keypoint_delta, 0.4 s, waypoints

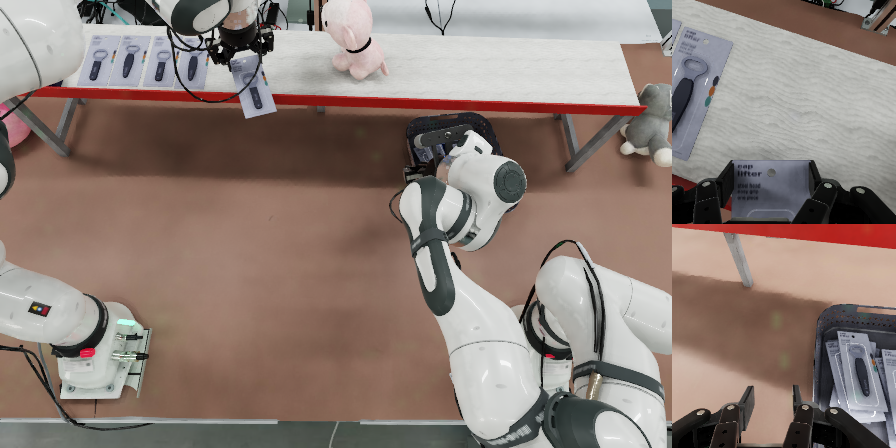R 215 884 532, -25 79 56, 95 7 32, 40. L -194 736 716, -8 97 21, 95 0 31, 68. Camera 1075, 2 92 40, 100 -2 0

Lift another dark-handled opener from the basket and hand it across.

R585568542503496504496502494 L458501580478502475549502522
